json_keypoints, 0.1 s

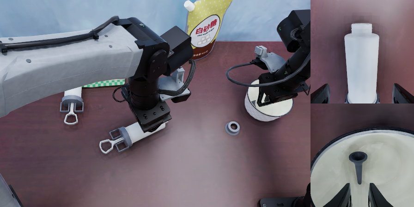R 268 -271 59, -2 12 -99, 27 -96 -12, 21. L 221 41 82, 1 -3 -100, -89 -45 0, 64. Camera -27 47 584, 49 -5 -87, -5 -100 3
{"right": {"points": [270.0, -285.3, 177.7, 262.6, -251.6, 61.0, 273.5, -290.8, 56.2]}, "left": {"points": [219.3, 45.4, 201.5, 183.2, 22.4, 81.7, 258.5, 60.2, 81.4]}}

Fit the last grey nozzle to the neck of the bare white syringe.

{"right": {"points": [270.1, -282.2, 170.0, 263.8, -248.8, 53.1, 274.6, -287.7, 48.4]}, "left": {"points": [219.3, 45.5, 201.5, 183.0, 22.3, 81.7, 258.8, 60.3, 81.4]}}
